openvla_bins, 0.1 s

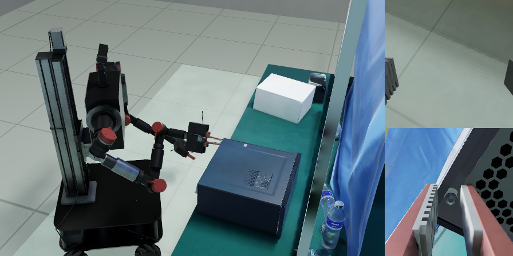R 128 65 2005, 93 17 -33, -15 99 9, 15. L 2 184 2914, 72 53 45, 11 55 -83, 70. Base. Camera 1342, 0 -83 -56

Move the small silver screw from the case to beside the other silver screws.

128 128 128 127 128 128 33 128 128 128 128 128 128 255 128 128 128
